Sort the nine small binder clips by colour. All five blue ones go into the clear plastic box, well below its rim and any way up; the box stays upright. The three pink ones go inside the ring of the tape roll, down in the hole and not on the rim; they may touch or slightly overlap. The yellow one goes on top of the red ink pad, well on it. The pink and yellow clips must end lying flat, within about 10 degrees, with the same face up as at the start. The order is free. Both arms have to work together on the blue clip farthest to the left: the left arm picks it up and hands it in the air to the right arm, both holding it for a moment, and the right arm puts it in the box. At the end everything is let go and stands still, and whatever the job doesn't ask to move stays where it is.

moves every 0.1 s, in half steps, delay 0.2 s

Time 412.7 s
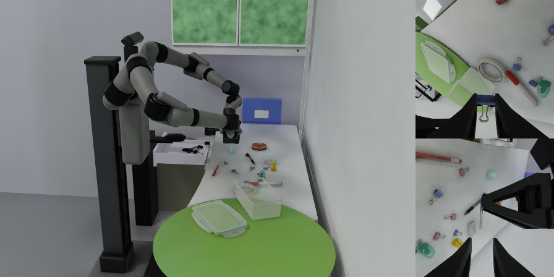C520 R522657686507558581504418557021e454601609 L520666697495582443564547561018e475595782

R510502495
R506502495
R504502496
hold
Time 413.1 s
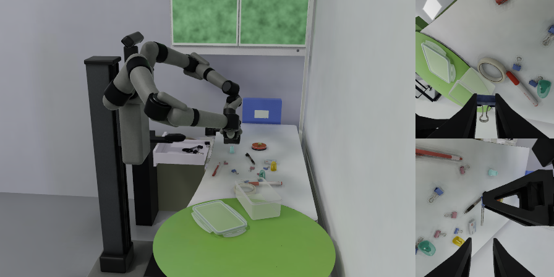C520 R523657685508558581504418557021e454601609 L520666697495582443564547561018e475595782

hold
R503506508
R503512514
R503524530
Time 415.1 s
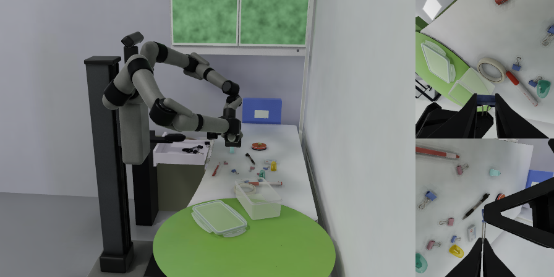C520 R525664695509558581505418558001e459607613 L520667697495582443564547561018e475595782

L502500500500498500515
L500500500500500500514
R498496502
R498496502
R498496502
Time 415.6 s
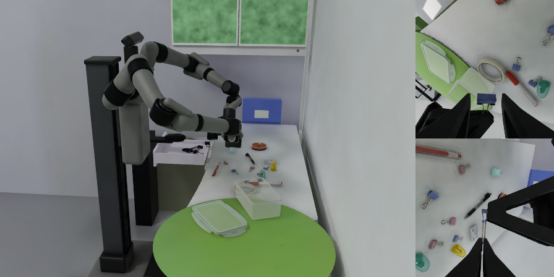C520 R526665694509559580505419558001e458607613 L520667697495582443564547561031e475595782

R498498502
R501494488498502498500 L501488512500498500500
R503488472496504498500 L502476524502496500500
R512490438488514499500 L506464560508488499500
R523492413478524500500 L511454589512480499500
R532500396472532501500 L518462613518470500500
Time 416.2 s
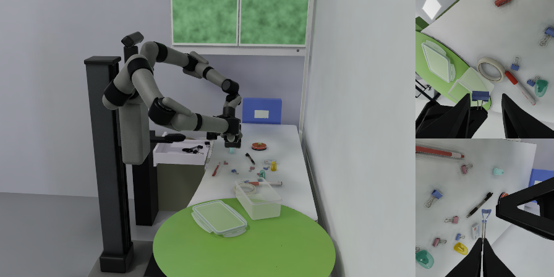C520 R525664691510560579506420560001e457605611 L520664700495582443563547562031e473592784

R536504396470534501500 L516476619522466502500
R534508400468534503500 L510486616522464504529
R532508404470534505500 L510490614522464504529
R534508404471536507500 L512492615522464504517
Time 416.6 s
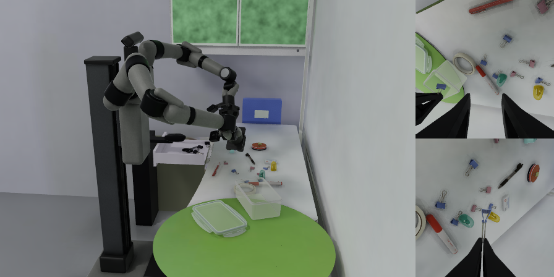C520 R531666671524574562522433571001e451597607 L523657720505588453549539578037e464582790

R534512402471536509500 L514496617525462506500
R534514402471538511500 L512500617525460508500
R536516402471538511500 L510500614523462510500
R535518406471538515500 L510502614521464512500
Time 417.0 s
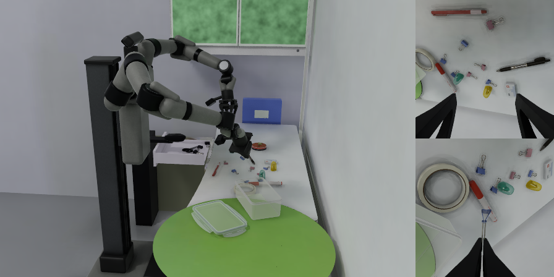C520 R538669653532587539543451576001e449592606 L525657742511595469526527593059e456575794

R535520406474538517500 L512504613521464512500
R536524416478536516500 L509508610521464512500
R536526416478536516500 L507508608522464514500
R534536418480536518500 L506508594518468514500
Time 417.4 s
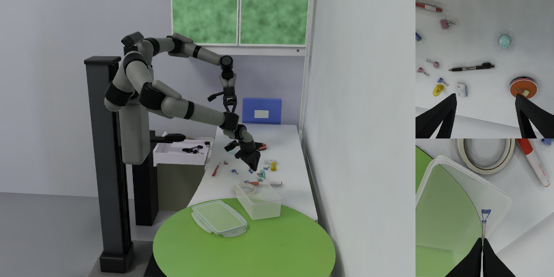C520 R544674633528595512567472569001e452592608 L527657764509599487500513599059e454573794

R531548425482536520500 L506506574513474513500e514512499
R524564435484532520500 L503506546509484509500e512514501
R521574446488526517500 L503506530505490506500
R515574468493518513500 L498506516502496504500
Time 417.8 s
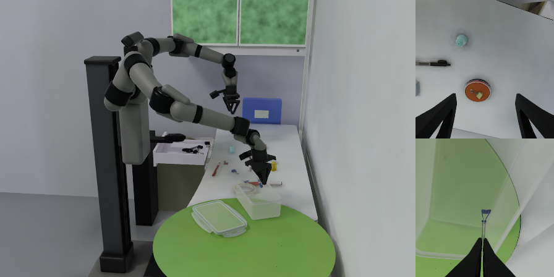C520 R551681615516598492585490552001e460597614 L528658782502600500478501598059e455574793

R505572489497510510500 L497504506
R501554506499502506500
R501538510
R501516506502498500527
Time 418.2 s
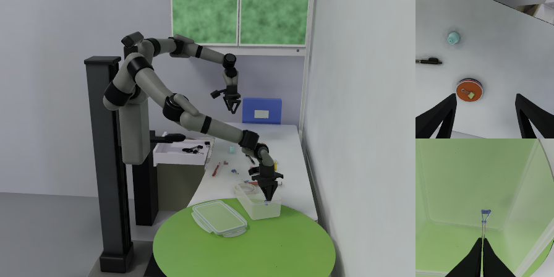C520 R554694607507598484591500541001e469606623 L528659785501600501476499597059e456575794

R500506502502500500527
R502500502502500498520
hold
hold
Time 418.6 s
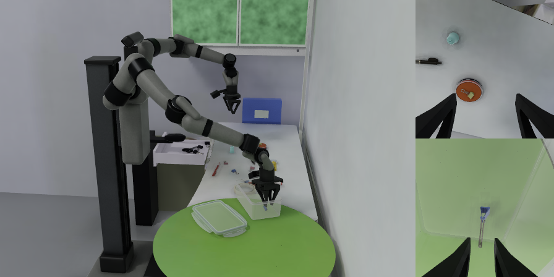C520 R554697608507598484591501542025e470608625 L528659785501600501476499597059e456575794

hold
hold
hold
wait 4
R500484504
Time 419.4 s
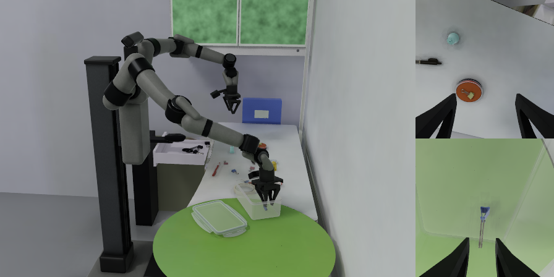C520 R554697608507598484591500542026e470608625 L528659785500600501476499597059e456575794

R499468506
R494434523500496502500
R496402539500494502500
R491408571502488502500
R485430594502486502500
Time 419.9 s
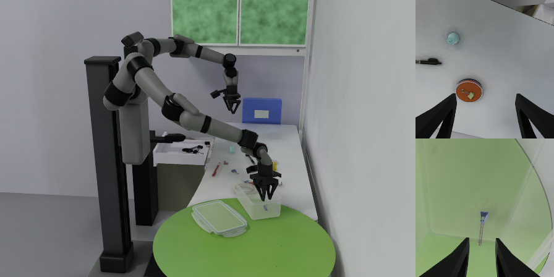C520 R552693612506599487590500543026e468605622 L528659785500600501476499597059e456575794

R477464611504482504500
R474484615505482506500
R476494617505482506513
R478498619505482506513
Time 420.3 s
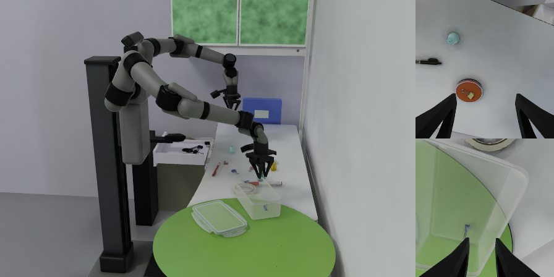C520 R549679634506599492584499554026e464596618 L528659785500600501476499597059e456575794

R479508627507482505508
R477518629507480507500
R478542617505482508500
R477562611503484506500
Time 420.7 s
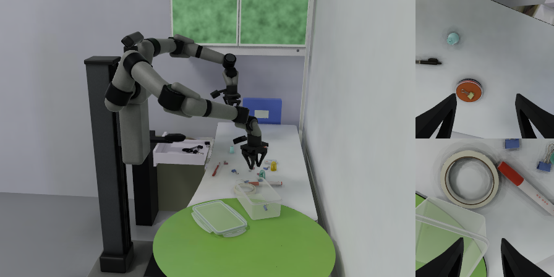C520 R545679657504600497577499564038e466597621 L528659785500600501476499597059e456575794

R480582578501488506500
R489584547502492504500
R497562514
R496542502
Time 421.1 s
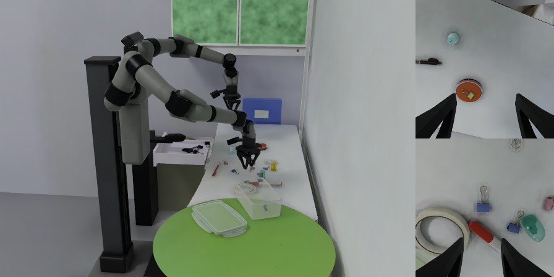C520 R541691678500600501570499572038e471604628 L528659785500600501476499597059e456575794

R500522500
R502512502
R502506500
R502504498
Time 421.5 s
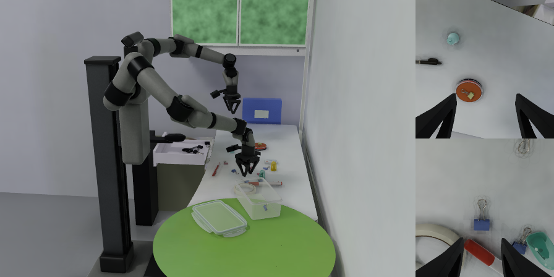C520 R540698678499600501570499572038e472609631 L528659785500600501476499597059e456575794

R504502496
R502502496
hold
hold
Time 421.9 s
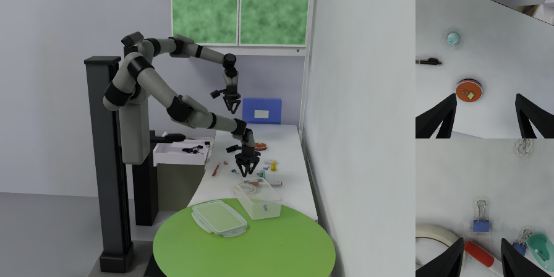C520 R540699678499600501570500572038e472609631 L528659785500600501476499597059e456575794

R502506498
R498514498
R496516500498502500500
R496516500
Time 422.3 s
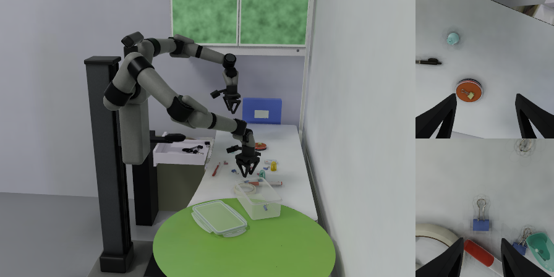C520 R540699678500600501569500572038e472609631 L528659785500600501476499597059e456575794

R496516500
R496518496
R498514496
R500514498
